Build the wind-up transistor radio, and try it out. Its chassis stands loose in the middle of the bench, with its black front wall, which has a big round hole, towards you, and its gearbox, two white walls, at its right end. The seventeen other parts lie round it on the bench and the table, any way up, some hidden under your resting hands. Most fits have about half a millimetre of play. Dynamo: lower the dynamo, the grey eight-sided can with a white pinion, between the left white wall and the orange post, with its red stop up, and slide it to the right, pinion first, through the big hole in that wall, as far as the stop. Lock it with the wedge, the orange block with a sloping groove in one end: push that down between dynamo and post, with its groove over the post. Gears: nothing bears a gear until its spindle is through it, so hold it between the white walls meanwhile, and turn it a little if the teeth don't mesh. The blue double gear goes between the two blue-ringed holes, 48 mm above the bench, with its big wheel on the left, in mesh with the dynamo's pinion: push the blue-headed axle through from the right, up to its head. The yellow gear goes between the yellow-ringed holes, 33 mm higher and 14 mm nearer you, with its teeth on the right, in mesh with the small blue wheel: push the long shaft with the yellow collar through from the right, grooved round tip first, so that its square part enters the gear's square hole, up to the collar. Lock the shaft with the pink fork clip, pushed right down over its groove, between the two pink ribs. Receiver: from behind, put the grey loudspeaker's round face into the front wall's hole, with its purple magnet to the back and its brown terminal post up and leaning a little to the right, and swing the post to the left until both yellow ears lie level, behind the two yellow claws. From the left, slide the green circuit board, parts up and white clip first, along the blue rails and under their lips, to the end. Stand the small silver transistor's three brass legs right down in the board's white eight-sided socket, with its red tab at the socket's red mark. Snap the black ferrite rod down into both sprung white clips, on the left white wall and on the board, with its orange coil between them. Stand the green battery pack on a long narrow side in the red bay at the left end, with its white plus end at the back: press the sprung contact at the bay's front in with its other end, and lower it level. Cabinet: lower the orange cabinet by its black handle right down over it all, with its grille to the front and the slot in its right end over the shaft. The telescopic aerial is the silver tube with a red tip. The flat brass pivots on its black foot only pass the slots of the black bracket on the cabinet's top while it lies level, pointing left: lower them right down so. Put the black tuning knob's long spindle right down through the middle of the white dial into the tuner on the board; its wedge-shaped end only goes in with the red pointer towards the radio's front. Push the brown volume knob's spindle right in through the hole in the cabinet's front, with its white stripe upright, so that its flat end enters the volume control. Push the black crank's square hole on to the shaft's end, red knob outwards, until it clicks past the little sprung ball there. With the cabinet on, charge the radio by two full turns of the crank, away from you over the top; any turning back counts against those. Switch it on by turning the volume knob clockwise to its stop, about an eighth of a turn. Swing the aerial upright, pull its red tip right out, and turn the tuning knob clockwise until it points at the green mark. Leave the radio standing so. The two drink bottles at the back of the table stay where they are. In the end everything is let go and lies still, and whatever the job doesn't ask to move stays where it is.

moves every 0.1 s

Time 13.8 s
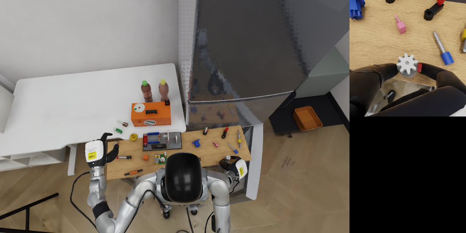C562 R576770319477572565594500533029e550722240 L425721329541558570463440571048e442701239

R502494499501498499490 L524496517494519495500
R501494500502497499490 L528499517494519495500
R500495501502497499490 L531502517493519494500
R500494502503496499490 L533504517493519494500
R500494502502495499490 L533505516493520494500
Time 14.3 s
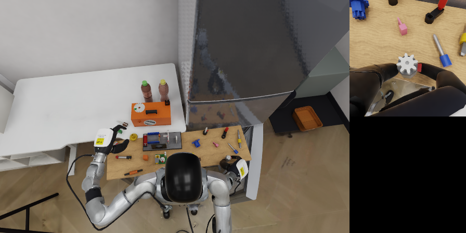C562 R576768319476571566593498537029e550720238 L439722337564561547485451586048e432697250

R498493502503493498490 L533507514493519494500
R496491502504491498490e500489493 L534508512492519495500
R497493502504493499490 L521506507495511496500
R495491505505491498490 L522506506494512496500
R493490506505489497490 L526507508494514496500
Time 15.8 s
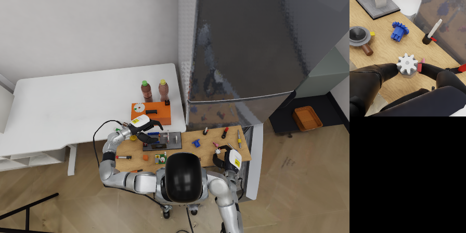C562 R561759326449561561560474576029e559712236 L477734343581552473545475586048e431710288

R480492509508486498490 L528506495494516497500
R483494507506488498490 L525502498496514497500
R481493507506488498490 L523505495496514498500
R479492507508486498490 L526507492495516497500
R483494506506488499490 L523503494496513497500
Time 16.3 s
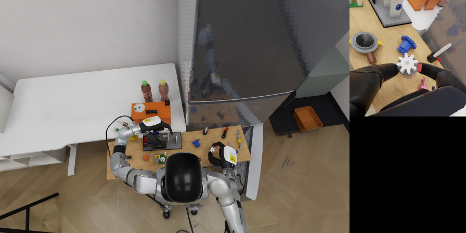C562 R552757329440558555541464584029e563714239 L489738340575545451562479575048e438716298

R481493506507487499490 L517502494497511498500
R478491507508486498490 L515502493498510499500
R473492507509482497490 L517500494498511498500
R472489507510481497490 L513500495498509499500
R472489506510481497490 L510499497499507499500
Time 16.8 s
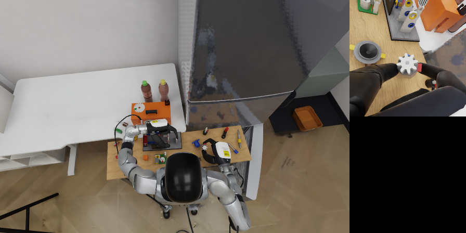C562 R542754332430556545516452586029e569717245 L495741337568540438572483567048e444719304

R472490506509481497490 L509499497500506499500
R472489505510481498490 L505501496499504499500
R472489505510481498490 L502503495498501498500
R473490503509481498490 L501500498
R473489503509482498490 L502497500
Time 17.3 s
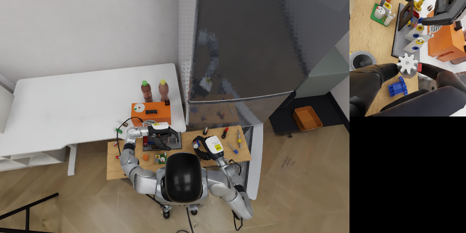C562 R529751334423556530486439578029e574721255 L496744334567536435573485566048e446720304

R474489502509482498490 L503494503
R475489501509482498490 L503493504
R476489500509481497490 L503493504
R477488500509481498490 L503493504
R478488499509481498490 L503495503
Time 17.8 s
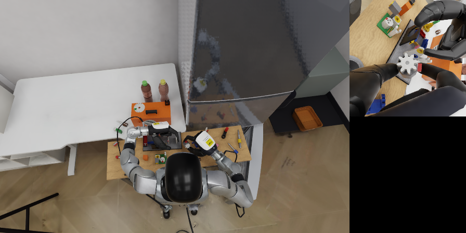C562 R517747335420559515460431560029e577724267 L496743334567536435573484566048e446720304

R479489498508481498490 L502497501
R481489497508482498490 L501498501
R483488498508482498490
R486488498509482499490
R485485496509479500490 L503498499
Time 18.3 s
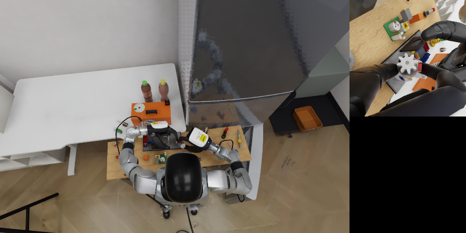C562 R511747335425566502439430537029e578724280 L495744335567538436573485567047e446719305

R488487491505484502490 L506497499
R490490488501490504490 L508496499501502498500
R491490488499495506490 L509496500501502497500
R490490488499495505490 L509495501501501496500
R490490488499495505490 L509493503501500496500
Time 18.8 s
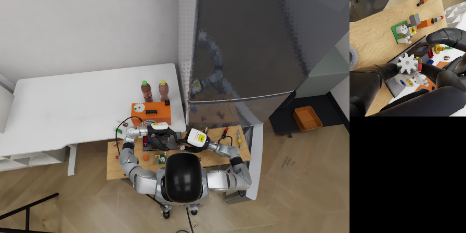C562 R511749333428569497434432531029e578724284 L494745333564539433575488565045e446719305

R490490488500495505490 L509491504502499495500
R490490489500494505490 L510490505502499495500
R493488495500497505490 L507494502502500497500
R499486506501501505490
R500486509501503505490 L498502500
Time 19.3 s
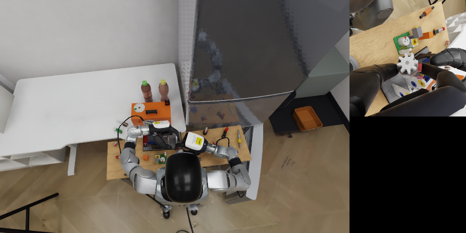C562 R508750328428569490432432527029e578724284 L497742335566537435574482565045e447720305

R500486508501502505490 L497503499
R500486509501502505490 L498503499
R500486508501502505490 L498502499
R500487507500502505490
R501491506500502503490
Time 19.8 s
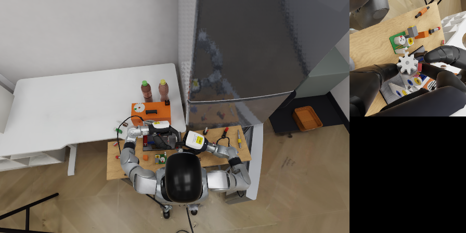C562 R507748329426566491434430527029e578724284 L497743335566537435574483565045e446720305

R501495504
R500498502
hold
hold
hold
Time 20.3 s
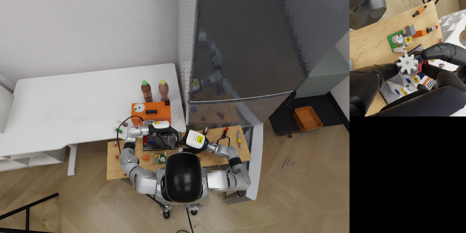C562 R508747330425565492435429528029e578724284 L497743334566537435574483565045e447720305

hold
L505502497500502499500
L509504494500504498500
L510505493500504498500
L507504495
L506503496
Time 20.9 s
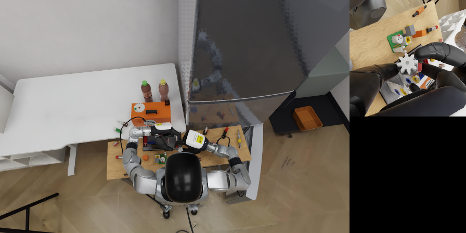C562 R507746330425565492435429528029e578724284 L499744333565536432576482563045e448721305

L507504494
L506503494
L506503494
L507503494
L505503495
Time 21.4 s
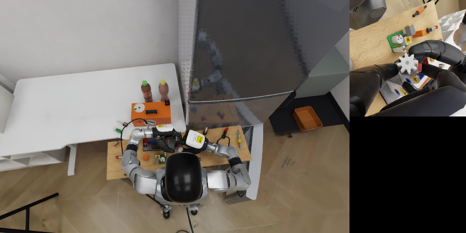C562 R507746330425565492435429528029e578724284 L501746330564536432576482563045e447722303

L503502497
L502501499
L502500499
hold
hold
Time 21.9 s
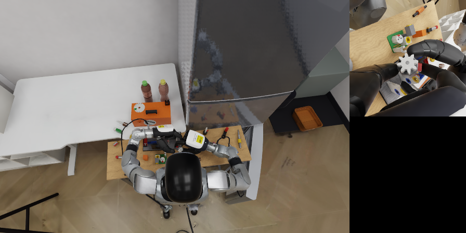C562 R507746330425565492435429528029e578724284 L502746330564536432576482562045e447722303

hold
L501501500500500500460
L500501500500500500460
L500501500500500500477
L500500500500500500477
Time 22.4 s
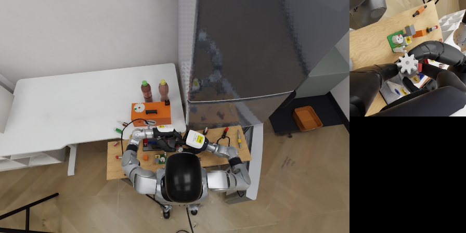C562 R508747330425565492435429528029e578724284 L502746330564536432576482562030e447722303

L500500500500500500477
hold
R500500500500500500525
R500500500500500500525
R500500500500499500520
R500500500500500500507
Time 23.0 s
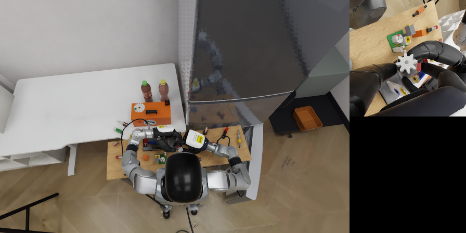C562 R507746330425565492435429527041e578724284 L502746330564536432576482562030e447722303

R504499500500500500505
R509497501
R512493502
R513491503
R512490504 L500498501
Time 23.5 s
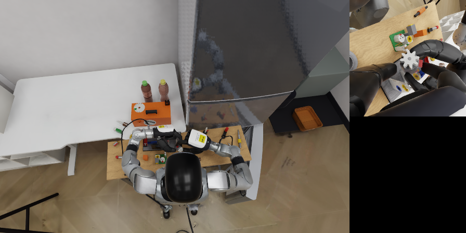C562 R511745330425566491435429527041e579722285 L502746330564536432576482562030e447722303

R512490504 L499496501500499500490
R512491504 L499494502500498501490
R512491504 L500492502
R513491505500503500500 L499488506501496502490
R513490505501504501500 L497483510501494504490
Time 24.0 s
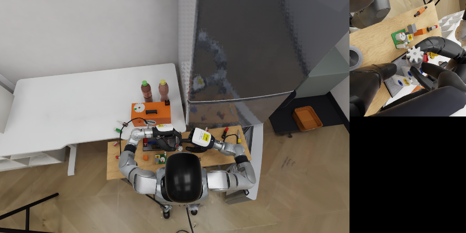C562 R516741331425566492435429528042e582719285 L501743331565537434574484565030e444720301

R512490507501505502500 L491480520502490508490
R511491507501505503500 L488478529503487510490
R509492506501505502500 L489483527502488508490
R511493508501506502500 L487485530503487508490
R513491512501508503500 L484488533503485509490
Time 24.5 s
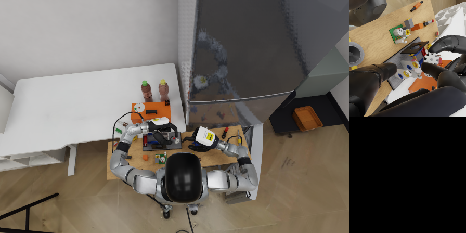C562 R519739332423564497439427532042e583717282 L496738340569548445565494576030e436713299

R511492511501507503500 L484490529503487508490
R518490519501511504500 L482493530504486509490
R524487526501516505500 L479496533504485511490
R521490522501513504500 L482496527504488509490
R523489524501514504500 L484498525504488509490
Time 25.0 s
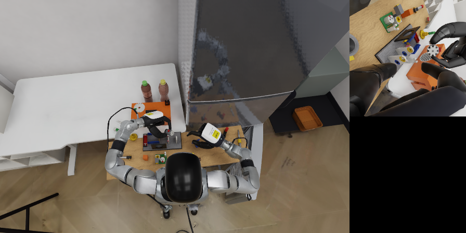C562 R525735339420559509449424540042e584717279 L489738349569558458550502586030e433708298

R526488527501516505500 L481501524504487510490
R526488526501516505500 L481501523504487510490
R530488526501517504500 L481503522505487510490
R533488526500518504500 L480506521505486512490
R531490523500517504500 L481506519504487511490
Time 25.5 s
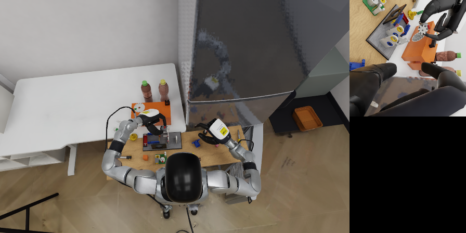C562 R535731348420553527465421550042e584716276 L482741356566569471534507594029e431705296

R533490522500517503500 L482509515504487511490
R537491520499518503500 L482510514504487510490
R533492516499515502500 L483508512504489510490
R536491513499516502500 L486506511504491508490
R539492511499517502500 L487507510504492508490
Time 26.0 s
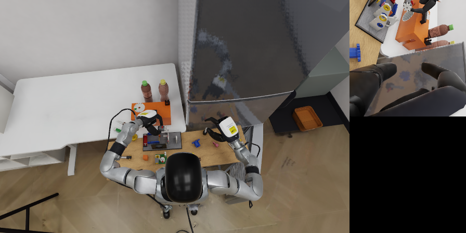C562 R548729354425550544482421559042e584715272 L479746357561577480520510597029e430704294

R536492509499516502500 L488505509504493507490
R537492507500516501500 L489504509505494507490
R541493503499517501500 L489504508505494506490
R538494502499516501500 L489502508505495506490
R539492499499516501500 L490501508504495506490
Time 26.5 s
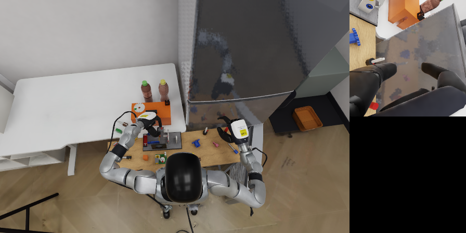C562 R563728355435549558500423564042e584712264 L478750357558580484513510599029e430704293

R540493495498517501500 L490501508504495506490
R538494493498515500500 L491501508504496505490
R538493491498516500500 L492501508505496505490
R538494488497517499500 L492501508505496505490
R533495488497516499500 L492500508505496505490
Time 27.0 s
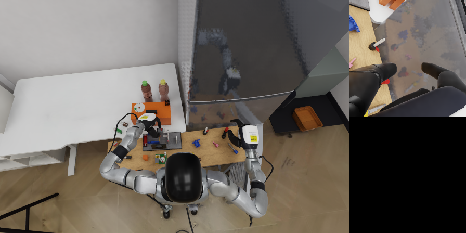C562 R577728350448551569519428567042e582709255 L477753357555583486509511599029e430705293

R529494489497517498500 L493501509505496505490
R525495489496517498500 L493501508505497505490
R521496490496515498500 L493500508505497504490
R511494497499508499500 L493501508505497505490
R503493502501502500500 L494502509505496505490
